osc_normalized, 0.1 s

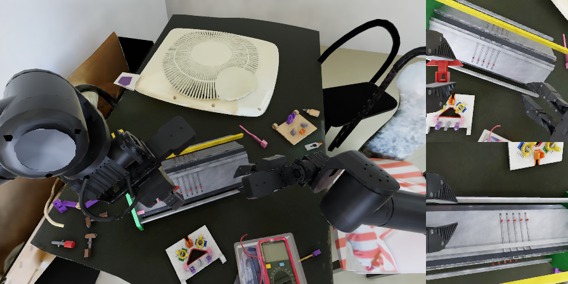R 438 -44 110, 31 41 -86, 90 16 41, 29. L 376 141 236, 23 -16 -96, -85 -51 -12, 33. Camera 142 78 750, 57 -8 -82, -13 -99 0

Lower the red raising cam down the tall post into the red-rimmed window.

[0.043, -0.046, -0.009, 0.048, 0.002, -0.066, 0.45, -0.077, -0.032, -0.041, -0.019, 0.016, -0.021, 1.00]
